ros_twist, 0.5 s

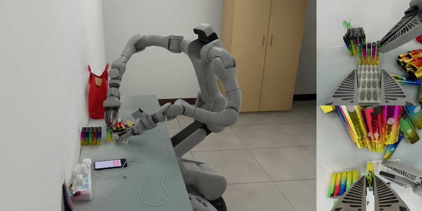R 412 -78 71, 34 62 -71, -84 54 7, 19. L 383 -11 20, 72 -45 -52, -53 -85 0, 65. Base. Camera 909 1592 826, -41 -85 -34, -90 44 0

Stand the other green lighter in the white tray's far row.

right_twist: {linear: {x: -0.009, y: 0.011, z: -0.004}, angular: {x: -0.11, y: -0.17, z: 0.01}}
right_gripper: {position: 0.032}
left_twist: {linear: {x: 0.000, y: 0.000, z: 0.002}, angular: {x: 0.00, y: 0.00, z: 0.00}}
left_gripper: {position: 0.080}
cmd_vel: {linear: {x: 0.000, y: 0.000}, angular: {z: 0.000}}
